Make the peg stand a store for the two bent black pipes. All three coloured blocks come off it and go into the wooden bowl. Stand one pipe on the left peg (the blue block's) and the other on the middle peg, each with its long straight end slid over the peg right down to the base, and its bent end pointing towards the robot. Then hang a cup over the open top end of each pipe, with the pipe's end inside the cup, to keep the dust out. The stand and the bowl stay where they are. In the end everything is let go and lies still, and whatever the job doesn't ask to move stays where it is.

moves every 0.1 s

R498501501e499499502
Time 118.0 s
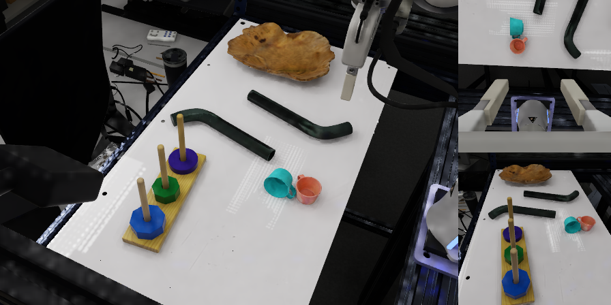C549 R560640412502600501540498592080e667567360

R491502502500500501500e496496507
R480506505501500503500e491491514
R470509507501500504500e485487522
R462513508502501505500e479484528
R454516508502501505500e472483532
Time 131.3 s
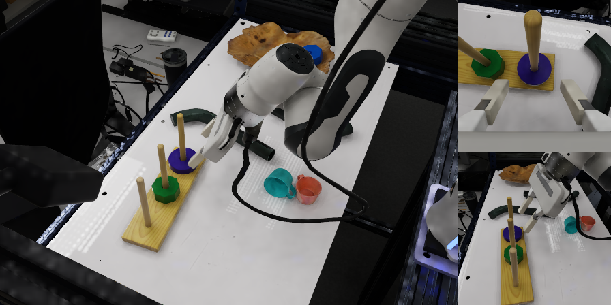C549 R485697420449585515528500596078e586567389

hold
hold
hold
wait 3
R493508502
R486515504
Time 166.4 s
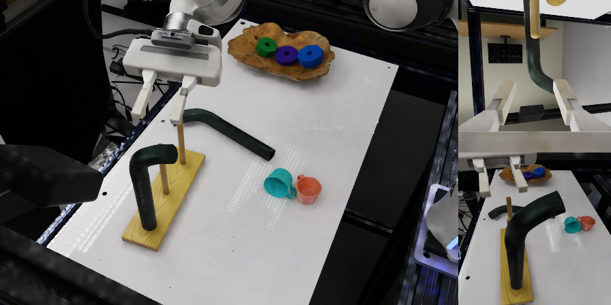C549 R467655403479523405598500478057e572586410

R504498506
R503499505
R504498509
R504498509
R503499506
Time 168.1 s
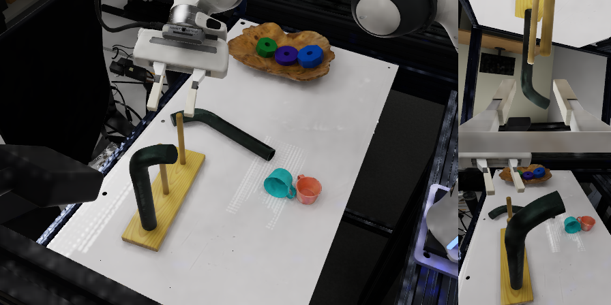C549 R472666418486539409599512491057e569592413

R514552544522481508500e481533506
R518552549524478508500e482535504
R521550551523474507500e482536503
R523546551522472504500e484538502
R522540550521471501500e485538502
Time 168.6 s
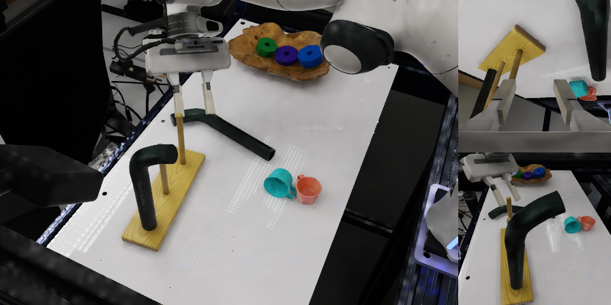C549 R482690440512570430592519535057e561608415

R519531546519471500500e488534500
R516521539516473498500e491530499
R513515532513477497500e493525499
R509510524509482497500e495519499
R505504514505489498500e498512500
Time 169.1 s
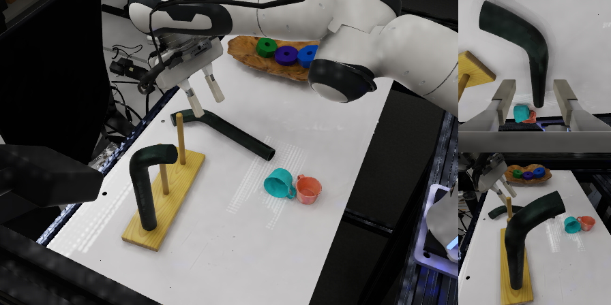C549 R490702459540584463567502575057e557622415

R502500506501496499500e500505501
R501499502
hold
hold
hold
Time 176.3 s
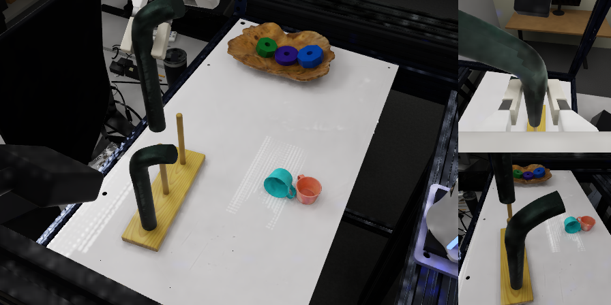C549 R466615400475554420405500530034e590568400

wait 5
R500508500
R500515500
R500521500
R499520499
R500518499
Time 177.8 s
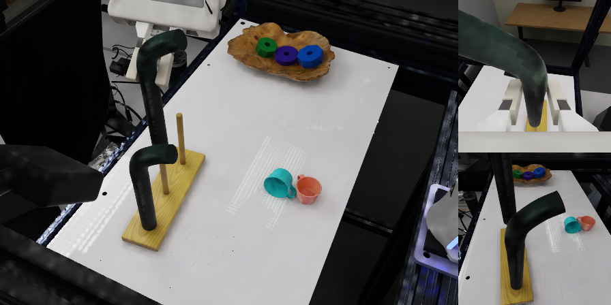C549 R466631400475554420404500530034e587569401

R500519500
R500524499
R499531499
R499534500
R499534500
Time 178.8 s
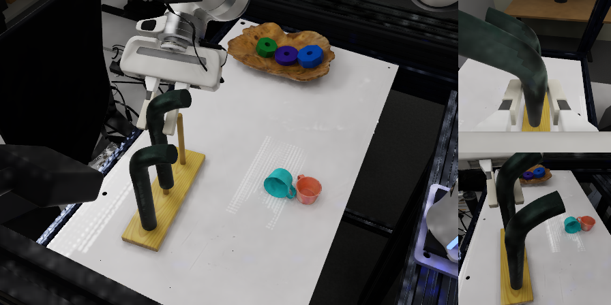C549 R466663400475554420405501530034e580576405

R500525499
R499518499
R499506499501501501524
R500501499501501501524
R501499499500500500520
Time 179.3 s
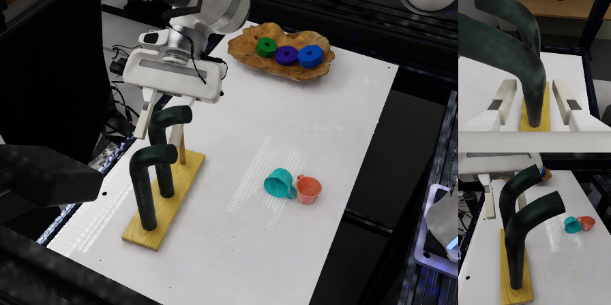C549 R466668400474555420405500531054e578578405

hold
hold
hold
hold
R502493506
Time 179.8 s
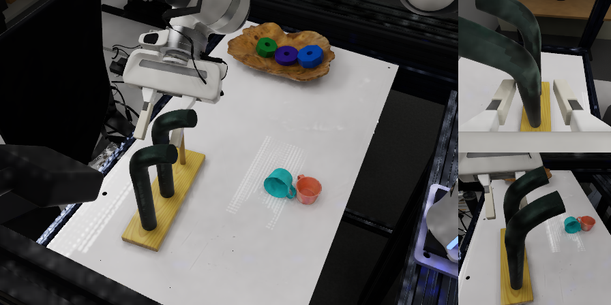C549 R466668400475554420405500530057e578578405

R504485513
R506476520
R508475522
R515479515500500500522
R522482508500500500522
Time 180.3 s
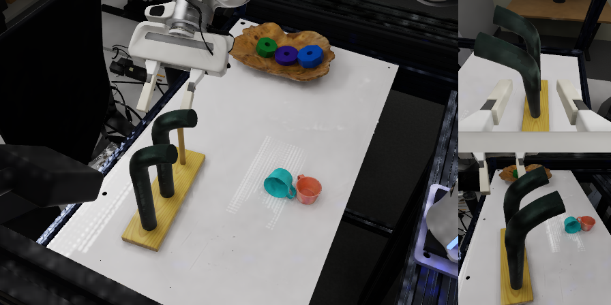C549 R471657408474554420405500530072e583574406

R530488499500500500512
R533491495
R535495493
R535494493
R534493494
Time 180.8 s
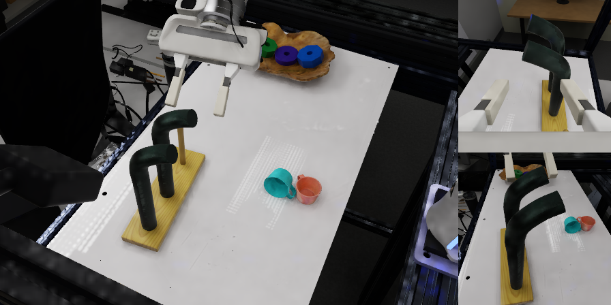C549 R487653406474554420405500530078e594565401

R533493494
R534493494
R534493494
R521496496
R517496497
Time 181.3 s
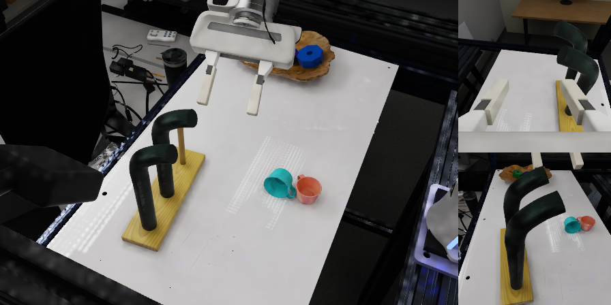C549 R501649403474554420405500531078e605559395

R517497497
R522496496
R514496498
R509498498
R509499498
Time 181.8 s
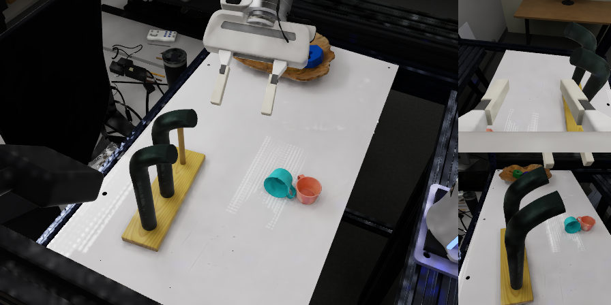C549 R507648402474554420405500530078e610558392

R511498498
R510497499
R508498499
R508499498
R508498498
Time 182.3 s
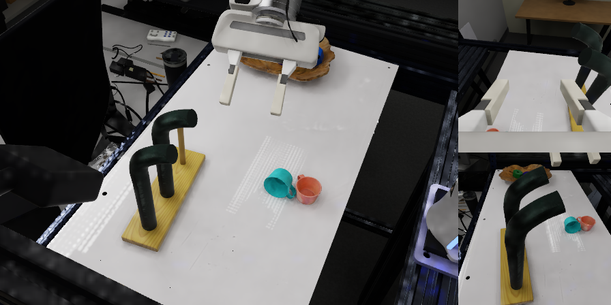C549 R512647401474554420405500530078e613557390

R507498499
R504499500
hold
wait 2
R501501498500499499500e499500500
R504506491501497496500e498500499
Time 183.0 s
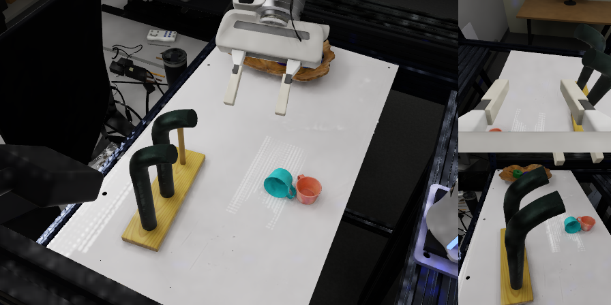C549 R514647400476555420404501529078e614556390

R509513481501495491500e496500498
R514520471502493487500e494501497
R520525465503491483500e493501497
R526528462506489480500e492501495
R533530460508487478500e491501494
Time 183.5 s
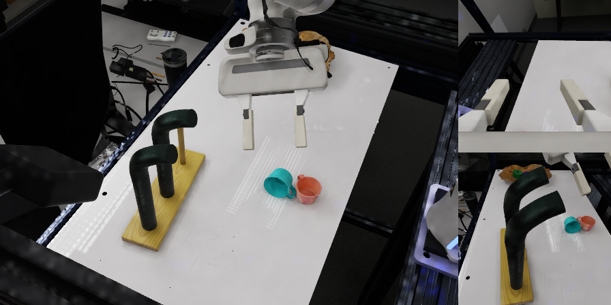C549 R524659383506562422405528515078e611557388

R539532460511486476500e491502492
R546533463514485475500e489502491
R549533468519483475500e488502489
R553531475522482475500e489502487
R553528482526481477500e488503485
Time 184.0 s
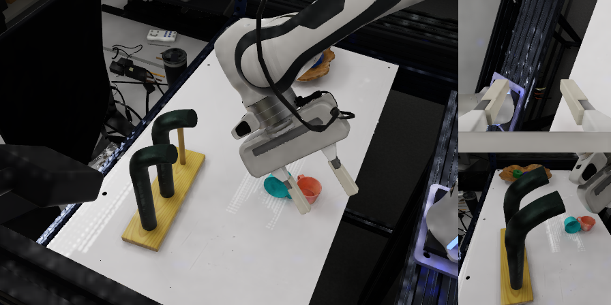C549 R550675366557568453425566504078e606558382

R551526491529481480500e489503483
R547522500532480485500e492503482
R542518507534478489500e494503481
R534514513535477494500e495503480
R525510515535476498500e495503479
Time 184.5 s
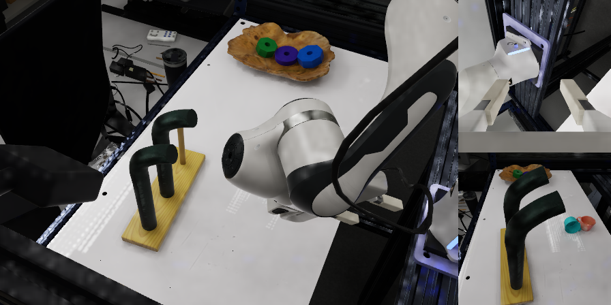C549 R572685368577560521437574521078e602559373

R515507516535476503500e497504479
R506504516533475508500e499504479
R497502514529474512500e501503479
R491500509526474515500e504503480
R485498503523474517500e504503480
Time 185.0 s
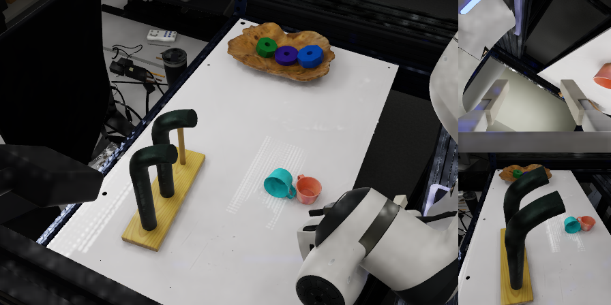C549 R572686374543542580414547521078e602561362

R481497498519474518500e504504481
R480497492515475519500e506503483
R480496488511477518500e507502485
R481497485508478517500e507502486
R483498484505481515500e506502488
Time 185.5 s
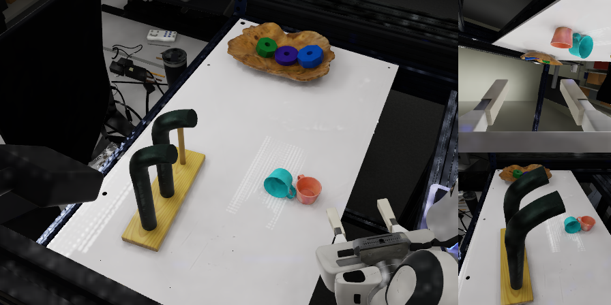C549 R562684369493527596402515488078e605562353

R487498484503484513500e506502490
R490498485502487510500e505502492
R493499488502490507500e503502493
R497500494501494504500e501501496
R498501498e500500499
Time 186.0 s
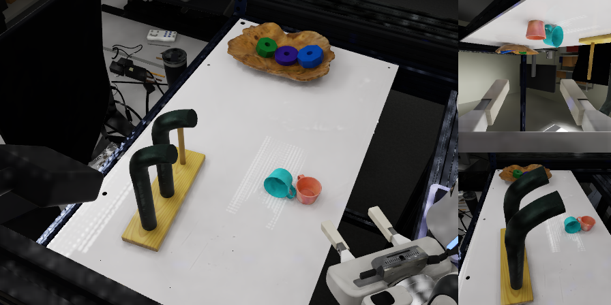C549 R558683363472521594404502471078e607563350

hold
hold
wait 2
R497505509
R494510518
R492515528
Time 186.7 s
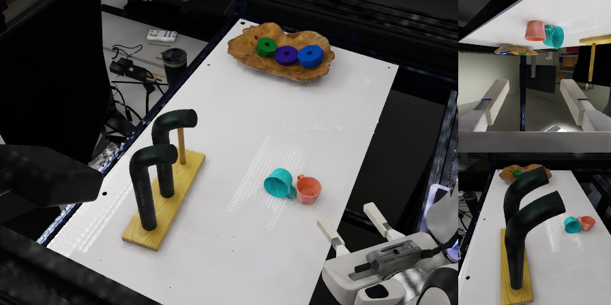C549 R556685368472521594404502471078e606563350

R491517529
R491517529
R490517529
R490517529
R491515526
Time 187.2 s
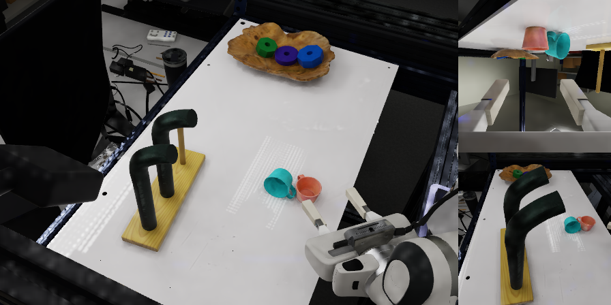C549 R552694383472521594404502471078e599565351

R495510517
R496508513
R496507512
R495509515
R496508513
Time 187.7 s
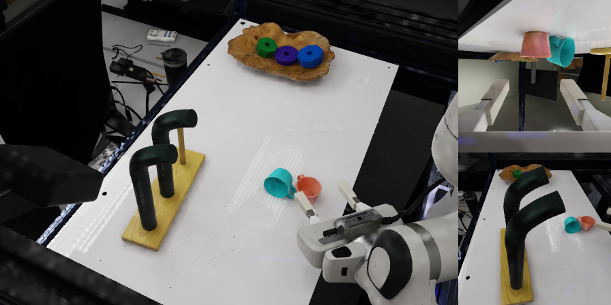C549 R550698391472521594404502471078e595567351

R497505507
R498504505
R498504506
R498504507
R498504507
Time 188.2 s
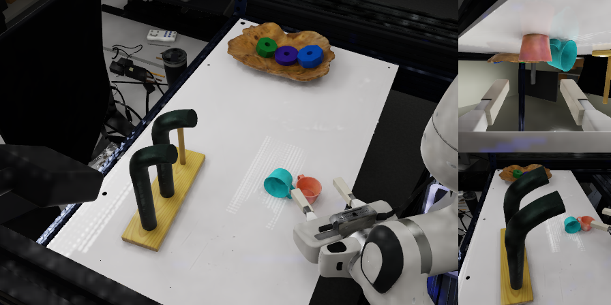C549 R549699394472521593404502470078e593568351

R498504506
R499503505
R500502502
hold
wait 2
R499507504
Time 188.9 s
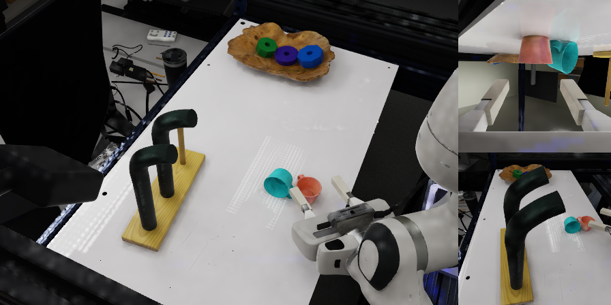C549 R548700395471521593405502470078e591569351

R497513508
R496519511
R495519511
R495518510
R495517511
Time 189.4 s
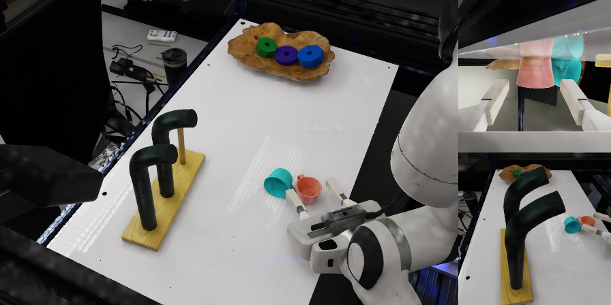C549 R547709401471521593405502470078e584575349

R496515509
R497512507
R498506503500501500460
R498502501500501500460
R499500500500501500460
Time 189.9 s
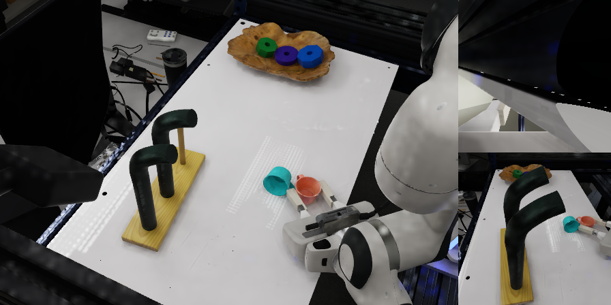C549 R546713403472521594404502471055e580579348

R501500500500500500460
R501500501500500500460
R500500500500500500460
R499492500
R499484500
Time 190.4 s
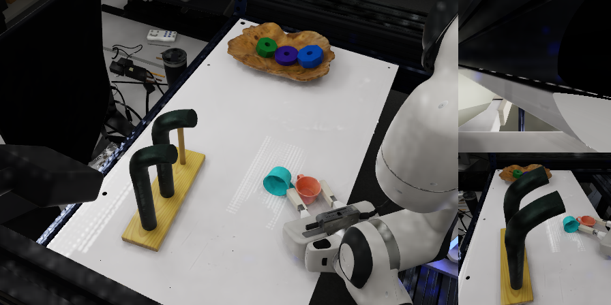C549 R546711403472521594404502471055e582577348

R501475500
R502472501
R501473501
R501474500
R502485500
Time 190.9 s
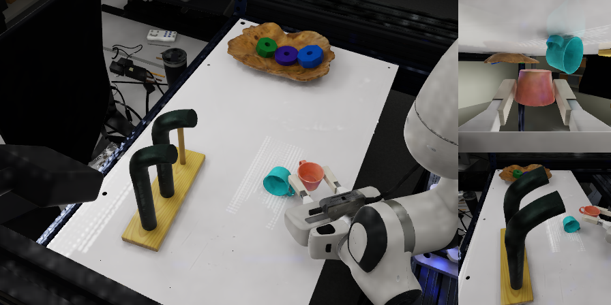C549 R546699403472522594404502471055e591568355

R502494501
R501501501
hold
hold
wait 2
R494494499494500495490
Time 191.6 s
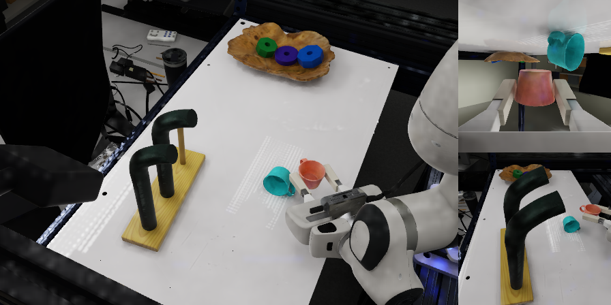C549 R546698403472522593404503471055e594566357

R488488497488499490490
R483481497483499487490
R485481499484497487490
R485486497484497488490
R485485497484497488490
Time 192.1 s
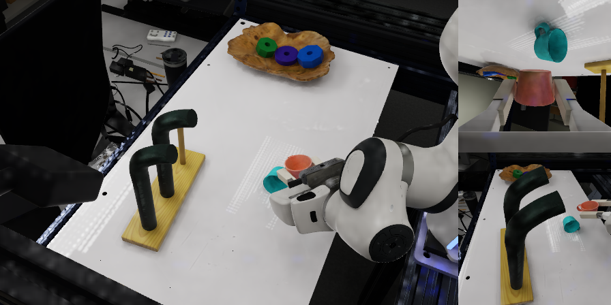C549 R538690401477552582407514465055e613556374

R485484497484497487490
R485483496484496488490
R485484495484496488490
R485484495484495488490
R485484496484495488490
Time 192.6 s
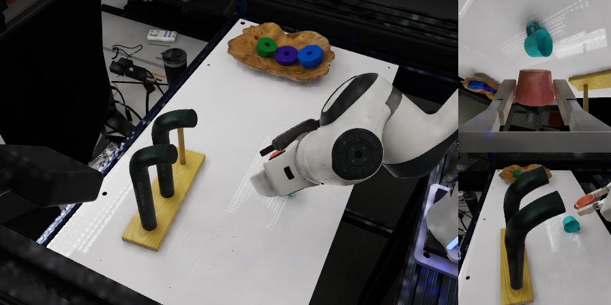C549 R529682399485577562414521453055e626554384

R485484495483495489490
R485484495483495490490
R485483495483494490490
R485483494483494490490
R485483494482494490490
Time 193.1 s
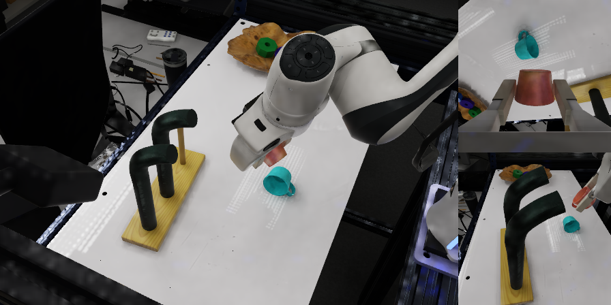C549 R522674397495594534423518439055e628555388

R484483494482494491490
R484484494482494491490
R484483494483493492490
R483482495482493492490
R484482494482493493490
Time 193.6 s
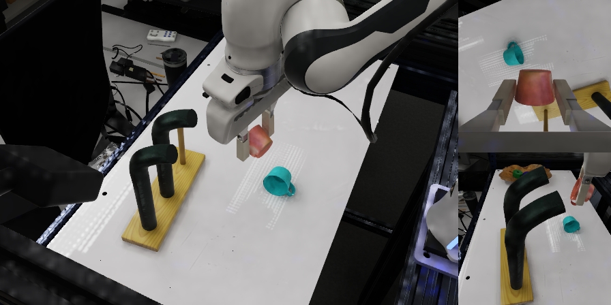C549 R514665395506600503433506426055e620555387

R483482495481493493490
R483482494482493493490
R483483495481494494490
R483482495481494495490
R483481496481494495490
